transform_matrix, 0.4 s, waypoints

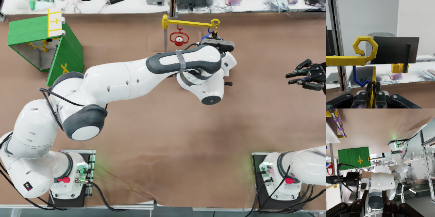R 306 -445 371, -10 97 -21, -99 -7 14, 24. L 547 -185 326, 97 -16 -19, -16 -99 0, 6. Camera -38 26 1051, 32 2 -95, 0 -100 -2
right matrix: -0.123 -0.987 -0.101 0.306 -0.219 -0.072 0.973 -0.445 -0.968 0.142 -0.207 0.371; gripper: 0.024
left matrix: 0.186 -0.160 0.969 0.547 -0.026 -0.987 -0.158 -0.185 0.982 0.005 -0.187 0.326; gripper: 0.006

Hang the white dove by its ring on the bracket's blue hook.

right matrix: -0.129 -0.987 -0.095 0.306 -0.216 -0.066 0.974 -0.445 -0.968 0.146 -0.205 0.372
left matrix: 0.203 -0.150 0.968 0.545 -0.041 -0.989 -0.145 -0.183 0.978 -0.010 -0.207 0.317; gripper: 0.000
